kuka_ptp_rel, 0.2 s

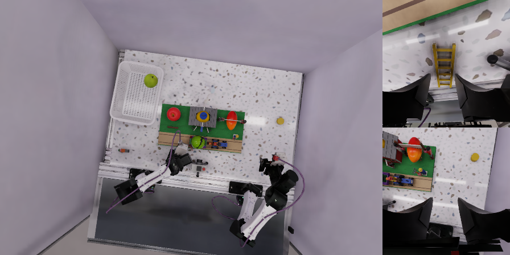R joints -28 48 62 -61 -27 -25, 207 -337 236, 74 12 -66, 15 -99 -1, 56. L joints -57 80 40 -45 -6 -43, 102 137 16, 14 0 -99, -23 -97 -3, 56. Camera 274 52 1429, 4 1 -100, 13 -99 -1

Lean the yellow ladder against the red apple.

R: GRIP(55.7)
L: PTP_REL {A1 0.15, A2 -0.13, A3 -0.06, A4 -0.10, A5 -0.02, A6 -0.24}
L: GRIP(55.5)
